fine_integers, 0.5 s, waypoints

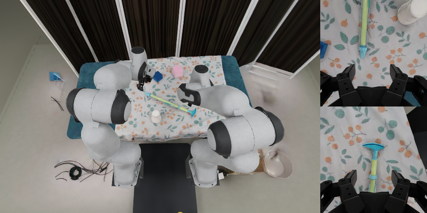R 374 -184 176, 0 0 -100, -92 38 0, 64. L 490 141 192, 0 0 -100, -93 37 0, 64. Camera -189 17 1173, 46 1 -89, 0 -100 -1
37398,-18376,17563,-17451,26071,-16,6387,49007,14118,19197,17601,-25971,-38,6425

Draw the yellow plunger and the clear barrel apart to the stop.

38157,-17563,10406,-16443,26713,37,6115,52501,11828,10263,16448,-26774,8,5940
